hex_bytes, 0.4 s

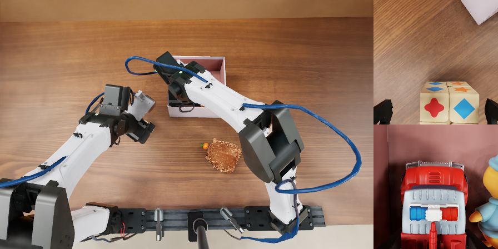R 0 719 321, 2 97 26, 100 -2 1, 49. L -147 722 237, 22 92 33, 81 2 -59, 79. Camera 780, 0 95 30, 100 0 0

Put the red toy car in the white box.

8017FE803800800800F3380B8007F68108187FA214
